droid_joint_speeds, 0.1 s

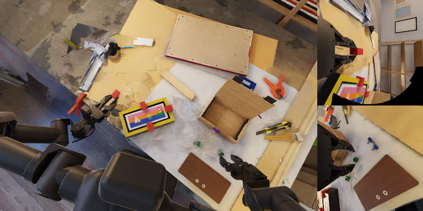R joints 2 -141 45 -141 81 1 -2, 275 -367 55, 34 18 -92, -47 88 0, 49. L joints 13 94 -54 -126 49 -41 38, 364 299 58, 93 -24 -28, -25 -97 0, 29. Camera 158 -38 957, 27 9 -96, 36 -93 1

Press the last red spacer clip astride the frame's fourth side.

[0.00, 0.00, 0.00, 0.00, 0.00, 0.00, 0.00, 0.55, 0.21, 0.01, 0.41, 0.03, -0.31, 0.01, -0.19, 1.00]
